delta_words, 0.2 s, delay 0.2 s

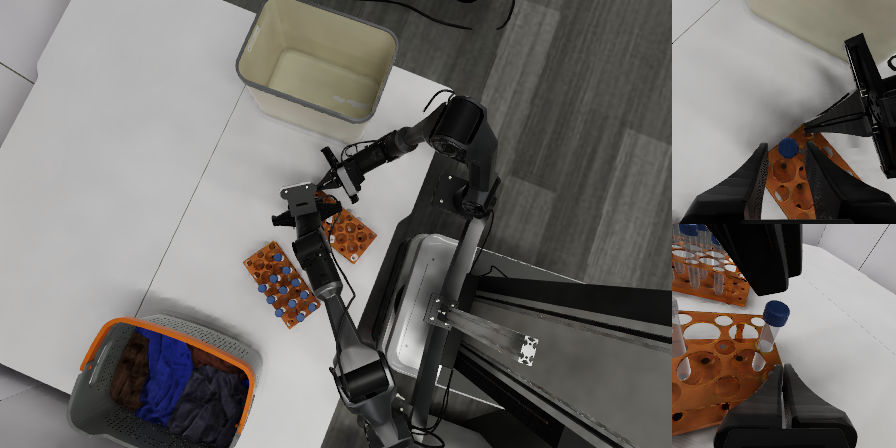R -34 962 216, -83 40 -38, -51 -28 81, 0. L -64 897 168, -13 81 58, 98 0 21, 31. Camera 1033, 1 99 12, 100 -1 0

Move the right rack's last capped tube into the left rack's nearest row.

R right 5 down 10 tipright 2 L away 10 cw 1 tipleft 1 close 1
